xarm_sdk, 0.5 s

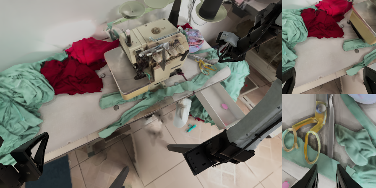R 324 -505 64, 23 18 -96, 61 -80 -1, 28. L 257 241 271, 71 -26 -65, -33 -94 1, 98. Camera 141 6 548, 34 -15 -93, -42 -91 -1
right.set_servo_cartesian([324.1, -505.2, 64.0, -179.7, -17.0, 37.2])
right.set_gripper_position(242)
left.set_servo_cartesian([256.7, 241.0, 270.6, 179.3, -49.2, -19.0])
left.set_gripper_position(847)

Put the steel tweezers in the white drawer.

right.set_servo_cartesian([334.8, -500.5, 20.7, -179.5, -16.4, 37.0])
right.set_gripper_position(234)
left.set_servo_cartesian([256.6, 241.3, 270.5, 179.3, -49.1, -18.8])
